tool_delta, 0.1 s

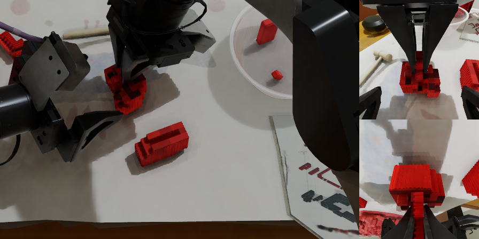R -40 628 363, -37 90 -24, 52 -1 -85, 7. L -79 629 338, 79 38 48, 52 0 -86, 88. Camera 699, 4 90 43, 100 -4 0

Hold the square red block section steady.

R502500498501500500493 L498501500499500499501
